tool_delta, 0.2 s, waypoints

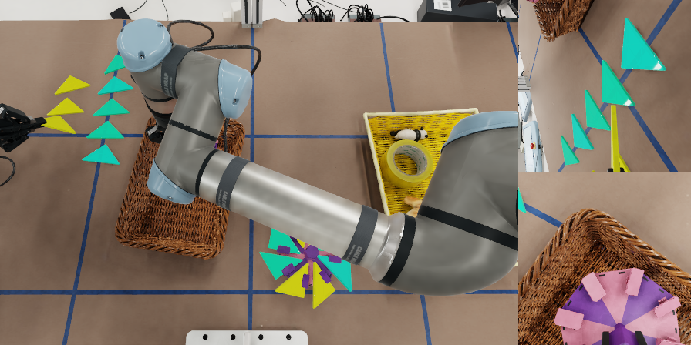R -162 690 340, 0 100 0, 89 0 46, 27. L -534 729 403, 56 60 57, -42 80 -43, 5. Camera 812, 1 94 35, 100 -1 0

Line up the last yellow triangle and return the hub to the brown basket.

R499498500500500499473 L479534516500499499495
